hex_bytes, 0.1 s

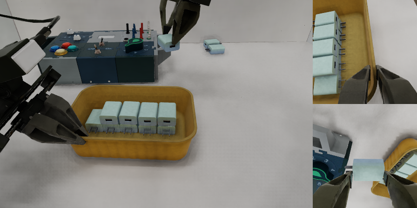R 28 160 479, -28 96 -9, 34 1 -94, 47. L -130 251 246, 72 69 -3, -17 13 -98, 6. Camera 310, -1 60 80, 100 2 0

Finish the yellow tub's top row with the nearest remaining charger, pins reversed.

77384E82A8458038DC766800800800800800800FFF
